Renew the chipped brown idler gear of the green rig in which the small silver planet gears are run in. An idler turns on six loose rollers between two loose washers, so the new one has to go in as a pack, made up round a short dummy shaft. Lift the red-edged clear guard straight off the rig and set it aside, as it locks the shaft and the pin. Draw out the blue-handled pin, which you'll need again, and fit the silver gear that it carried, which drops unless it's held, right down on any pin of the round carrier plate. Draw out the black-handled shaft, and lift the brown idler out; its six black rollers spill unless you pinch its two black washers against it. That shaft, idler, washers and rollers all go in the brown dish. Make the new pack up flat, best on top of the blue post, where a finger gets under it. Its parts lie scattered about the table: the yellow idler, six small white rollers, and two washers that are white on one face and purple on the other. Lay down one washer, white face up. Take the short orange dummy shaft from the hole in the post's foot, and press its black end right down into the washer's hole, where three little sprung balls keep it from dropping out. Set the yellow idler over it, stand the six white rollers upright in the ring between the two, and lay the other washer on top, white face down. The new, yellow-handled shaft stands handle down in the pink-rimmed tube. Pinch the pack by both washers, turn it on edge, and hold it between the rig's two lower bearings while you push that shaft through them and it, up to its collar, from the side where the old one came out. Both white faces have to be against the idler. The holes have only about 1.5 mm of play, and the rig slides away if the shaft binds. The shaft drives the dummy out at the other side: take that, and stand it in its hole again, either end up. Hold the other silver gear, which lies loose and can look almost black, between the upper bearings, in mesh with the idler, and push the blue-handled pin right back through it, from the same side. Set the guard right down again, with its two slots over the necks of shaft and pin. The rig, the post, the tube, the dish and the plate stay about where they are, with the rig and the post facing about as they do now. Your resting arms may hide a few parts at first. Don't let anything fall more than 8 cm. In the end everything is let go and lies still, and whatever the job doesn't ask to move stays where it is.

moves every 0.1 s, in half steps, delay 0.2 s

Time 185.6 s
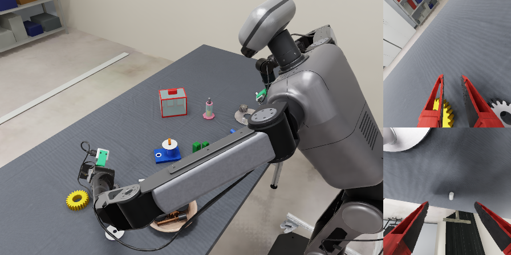C539 R609717560541591491521500598089 L403714441459569560591533524029

L471502433497436454500
L482496448498448464500
L492494465499464474500
L496494480501478486500
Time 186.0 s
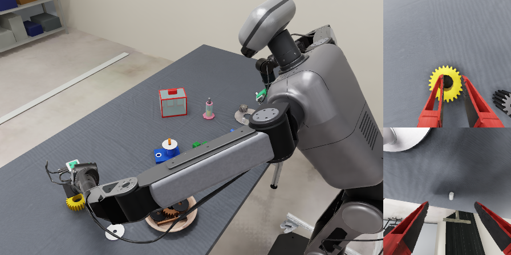C539 R609717560541591491521500598089 L397717427462584540579507561029

L497494494500492496500
L498496500
L498496502
L498496502
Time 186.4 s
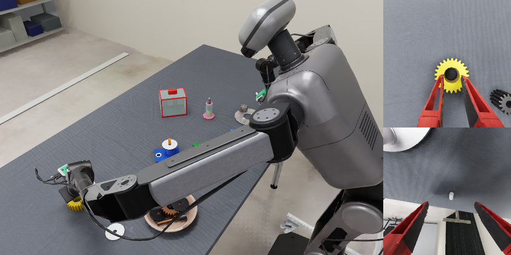C539 R609717560541591491521500598089 L397717423465587535570500571029

L498496502
hold
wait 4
L500502498500500500540
L502504498500500500540
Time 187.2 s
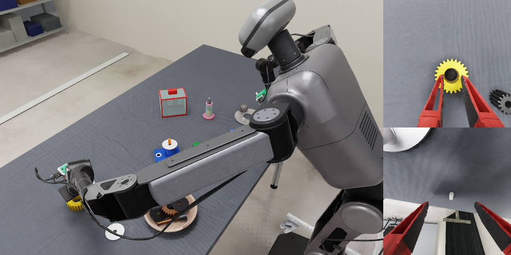C539 R609717560541591491521500598089 L396716424465587535570500571029

L502504496500500500540
L500504496500500500528
L499506494500498500515
L499506494500498500505
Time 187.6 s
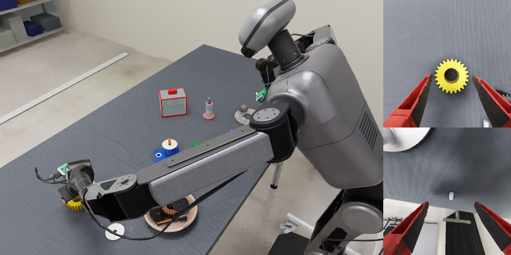C539 R609717560541591491521500598089 L396716424465587535570500571084

L502512496
L500516498
L500520500
L502518502
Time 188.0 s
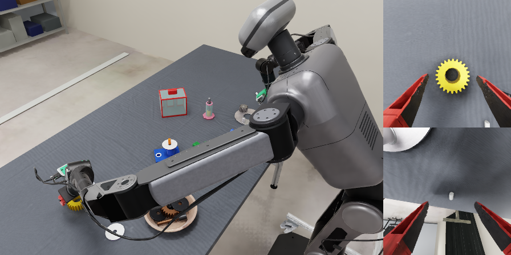C539 R609717560541591491521500598089 L396717423464587534570500572089

L502518502
L502516502
L502514502
L502514502
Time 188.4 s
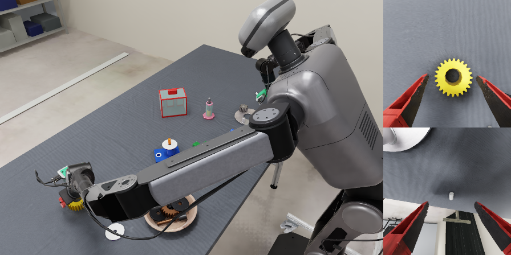C539 R609717560541591491521500598089 L396720423464587534569500572089

L502512500
L502512500
L502510500
L502510500
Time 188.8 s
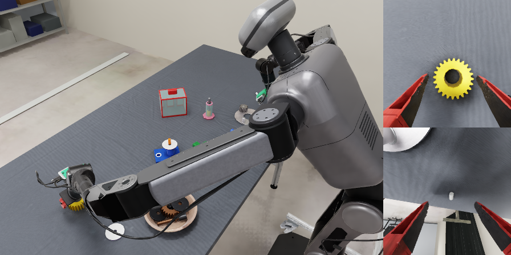C539 R609717560541591491521500598089 L396721424464587534569500572089

L502510502
L502510500
L502510500
L502510500
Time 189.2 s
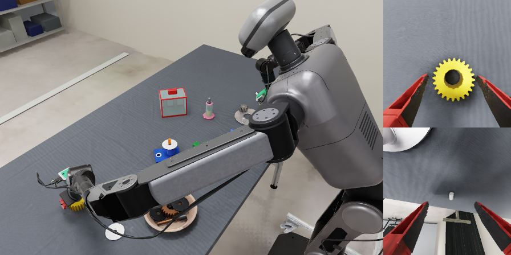C539 R609717560541591491521500598089 L396722424464587534569500572089

L502510500
L502510500
L502510500
L502510500
